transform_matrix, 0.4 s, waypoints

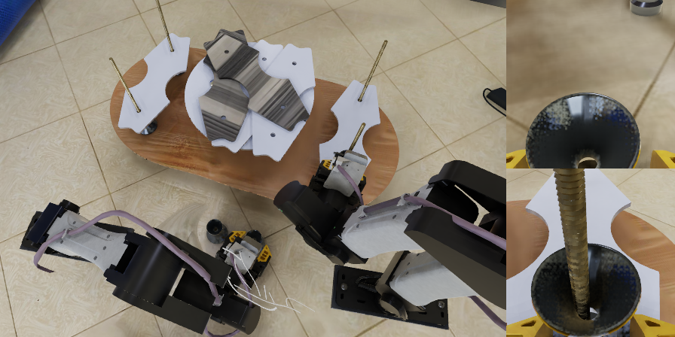R 228 -197 202, 91 -22 -35, -24 -97 0, 38. L 82 -34 35, 88 -34 -32, -37 -93 -3, 54. Camera -101 -75 875, 41 8 -91, 18 -98 -1
right matrix: 0.337 -0.236 0.912 0.228 -0.078 -0.972 -0.223 -0.197 0.938 0.004 -0.345 0.202; gripper: 0.038
left matrix: 0.288 -0.370 0.883 0.082 -0.148 -0.929 -0.341 -0.034 0.946 -0.032 -0.322 0.035; gripper: 0.054

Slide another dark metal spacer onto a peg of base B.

right matrix: 0.321 -0.242 0.916 0.229 -0.079 -0.970 -0.229 -0.197 0.944 0.001 -0.330 0.205; gripper: 0.056
left matrix: 0.287 -0.381 0.879 0.082 -0.143 -0.924 -0.354 -0.035 0.947 -0.025 -0.320 0.035; gripper: 0.040
